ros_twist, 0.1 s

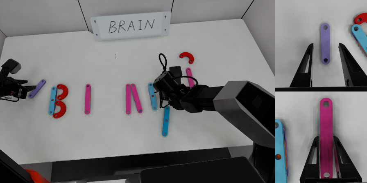R 360 -118 15, 62 -1 -79, 0 -100 1, 21. L 420 455 55, 50 -35 -79, -58 -82 0, 41. Camera 61 52 712, 40 -4 -91, -10 -99 0

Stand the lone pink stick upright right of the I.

right_twist: {linear: {x: 0.001, y: 0.001, z: -0.006}, angular: {x: 0.00, y: -0.01, z: 0.05}}
right_gripper: {position: 0.042}
left_twist: {linear: {x: 0.000, y: 0.000, z: 0.000}, angular: {x: 0.00, y: 0.00, z: 0.00}}
left_gripper: {position: 0.042}
